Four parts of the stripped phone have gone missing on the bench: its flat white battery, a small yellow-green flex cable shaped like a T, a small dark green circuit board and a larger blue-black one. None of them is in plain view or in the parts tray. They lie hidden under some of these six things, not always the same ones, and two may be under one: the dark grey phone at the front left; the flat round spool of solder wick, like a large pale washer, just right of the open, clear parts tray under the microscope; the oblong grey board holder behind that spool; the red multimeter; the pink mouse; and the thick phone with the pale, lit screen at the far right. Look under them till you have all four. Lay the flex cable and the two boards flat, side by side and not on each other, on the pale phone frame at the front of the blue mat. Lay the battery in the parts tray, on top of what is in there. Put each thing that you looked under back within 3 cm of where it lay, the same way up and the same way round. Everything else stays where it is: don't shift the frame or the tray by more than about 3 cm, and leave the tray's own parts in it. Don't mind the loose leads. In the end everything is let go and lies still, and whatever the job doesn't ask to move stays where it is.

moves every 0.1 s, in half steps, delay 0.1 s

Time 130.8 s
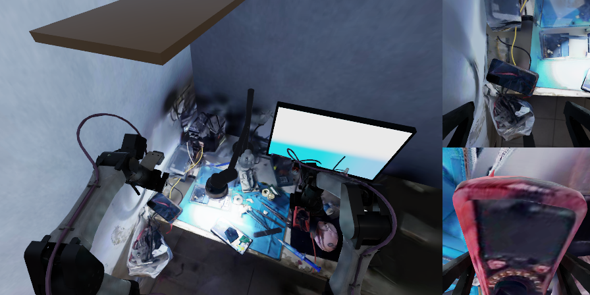C546 R585715359499600499597501474077 L438662362512591540596500472090

R500504497
R500504497
R500504497
R500504497
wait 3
R499466498
R499432498
R492382503503500498500
R487342512509498498500
R452346533528494494500
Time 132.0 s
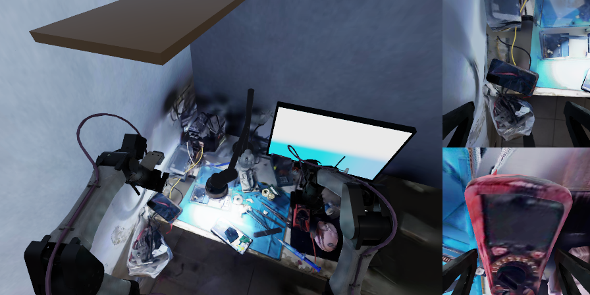C546 R585708360499600498597500474077 L438662362512591540596500472090

R421374544538488491500
R388432557547482490500
R379468576556482488500
R382490596567486490495
R386496608575488494495
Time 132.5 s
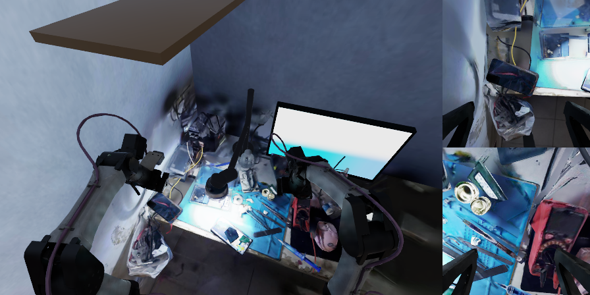C546 R567695368502598520599500488076 L438662362512591540596500472090

R384494622582490496492
R381496632586490501494
R379506631567490502493
R378512624549488506500
R409508601535492506500
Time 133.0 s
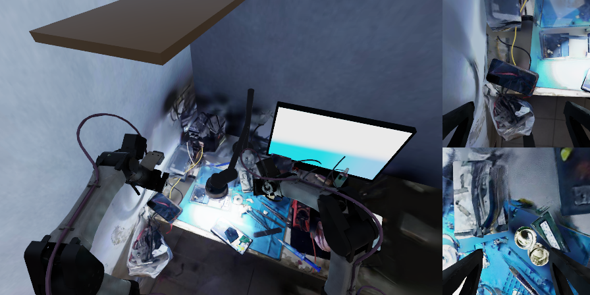C546 R544703383501585552600498501065 L438662362512591540596500472090

R433496580530496507500
R462478553525500506500
R474470539521500504500
R478466531518500504500
R480466527515500504500
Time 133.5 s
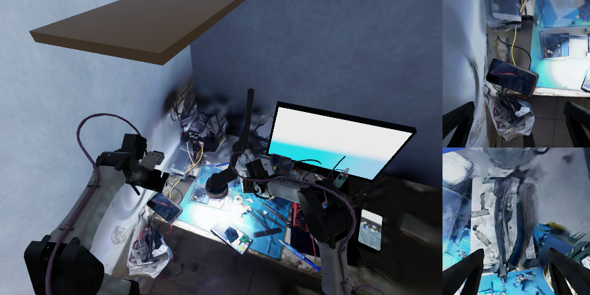C546 R536709392498581558600500504064 L438662362512591540596500472090

R481468524514500502500
R480468523514500502500
R484474519511500502500
R490484510507500502500
R498494504
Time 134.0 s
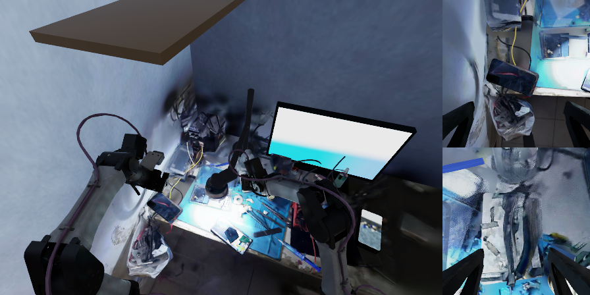C546 R534705395497578563600501504064 L438662362512591540596500472090

hold
hold
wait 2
R502508519500504500500
R504518539500508500500
R505536536500508500500
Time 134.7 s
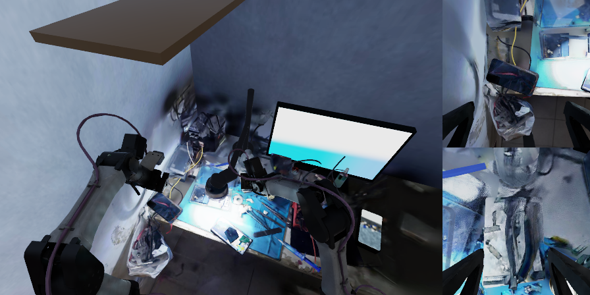C546 R533705397497577564600501504064 L438662362512591540596500472090

R507556520496506498500
R512556503496506498500
R512546503497506500500
R512526503
R511516502
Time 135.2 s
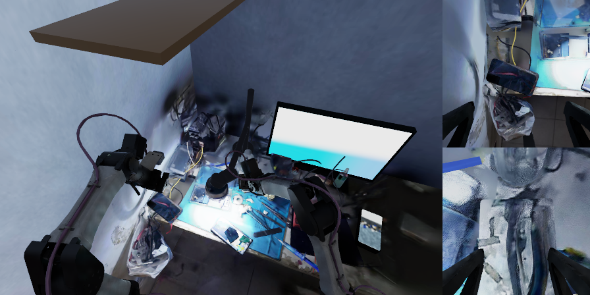C546 R532712400498577564600500503064 L438662362512591540596500472090

R512514499
R513516498
R514516495
R514518495
R514516495
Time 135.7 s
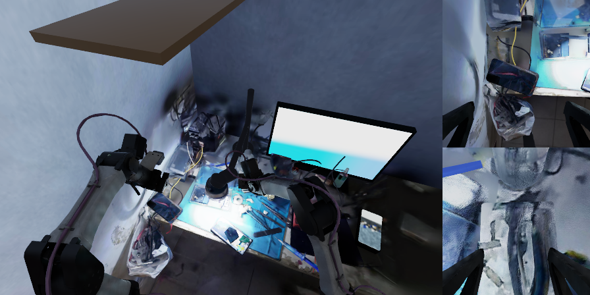C546 R531712401498576565600501502064 L438662362512591540596500472090

R511516494
R508512494
R505510494
R505510494
R505510494
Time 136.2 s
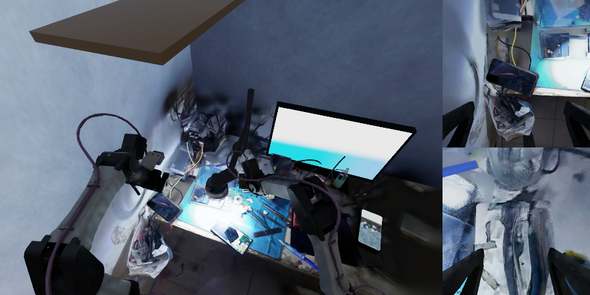C546 R532713401498576565600501501064 L438662362512591540596500472090

R504510492
R504510492
R504510492
R505510494
R504510492
R505510494
R505510494
R505508494496500498460
R505506494496500498460
R501506494497498500475
R497504492497498500481
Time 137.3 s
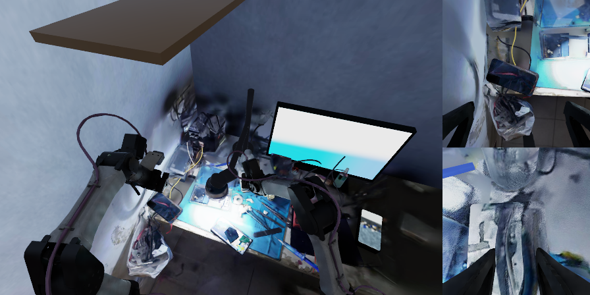C546 R533713402499576565600501500040 L438662362512591540596500472090

R495504494497498500481
R495504494497498500481
R497504492
R497504492
R497504492
R497504492
R497504492
R497504492
R497504492
R497504492
R497504492
R497468492
R497430492
R503380488
R509332486498500501490
R540314470508506504490
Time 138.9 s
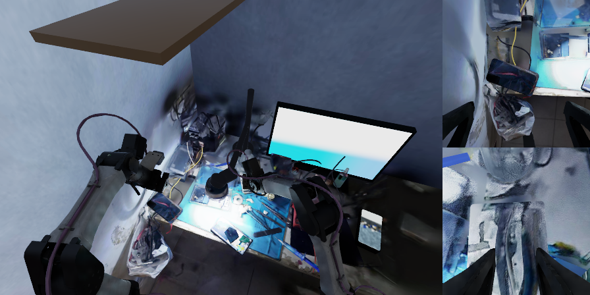C546 R535711397502581559600497499040 L438662362512591540596500472090

R566302465520512510490
R594320455530520513490
R609350448532524513490
R611388444534524512490
R612412446534524512490
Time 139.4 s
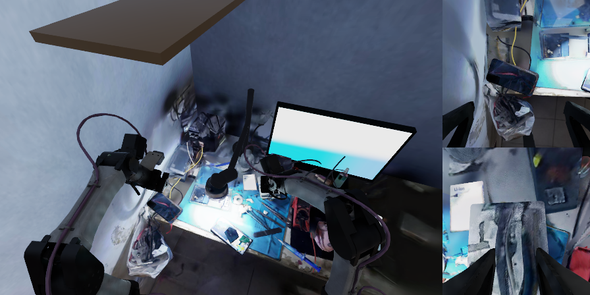C546 R555697379511586551599493491040 L438662362512591540596500472090

R610416453538526511490
R608410464543524510490
R604406472547522510490
R605410476549520508490
R608418474546518505490
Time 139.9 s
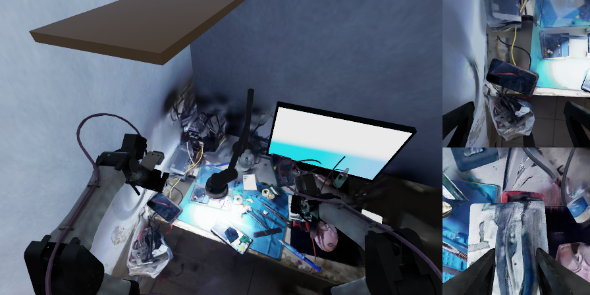C546 R583698355521587545595492471040 L438662362512591540596500472090

R610424473544516505490
R611426471543514500490
R614428469542512499490
R616432465538510494490
R621436464536506491490
